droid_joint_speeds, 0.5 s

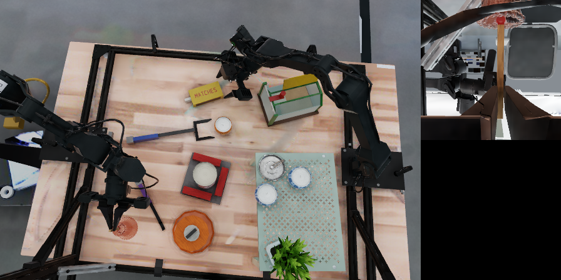R joints -38 136 100 -32 -33 -54, 247 14 37, -23 58 -78, -92 -40 -2, 76. L joints -25 72 22 13 61 -145, -249 283 156, -96 2 -29, -2 -100 0, 5. Camera -200 25 1005, 25 2 -97, 9 -100 1

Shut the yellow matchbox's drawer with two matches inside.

[-0.02, -0.04, -0.02, -0.04, -0.01, -0.02, 0.05, 0.00, 0.04, -0.02, 0.05, 0.00, 0.00, 1.00]
